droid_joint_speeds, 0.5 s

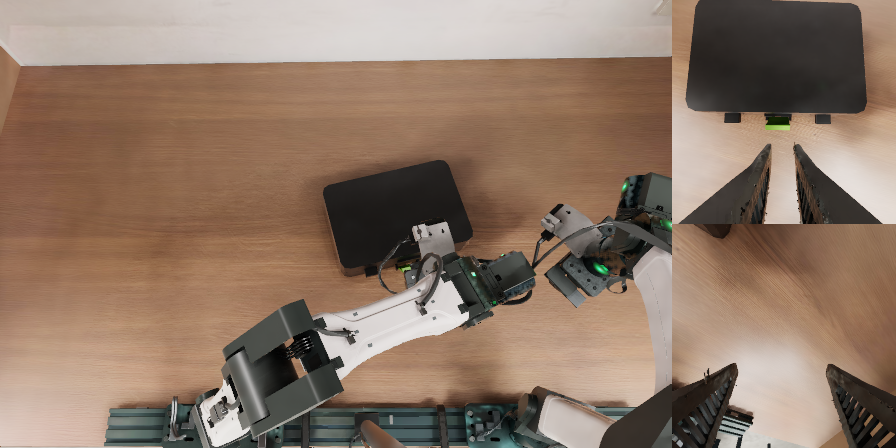R joints -19 79 56 -55 0 -61, 252 -342 119, 18 -6 -98, 63 -76 16, 94. L joints -64 115 90 -56 -29 -77, 248 -91 104, 48 10 -87, 23 -97 2, 23. Camera 38 45 886, 35 2 -93, 0 -100 -2

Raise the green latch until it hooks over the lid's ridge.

[0.00, 0.00, 0.00, 0.00, 0.00, 0.00, 0.00, 0.01, 0.08, -0.15, 0.24, -0.01, 0.02, 1.00]
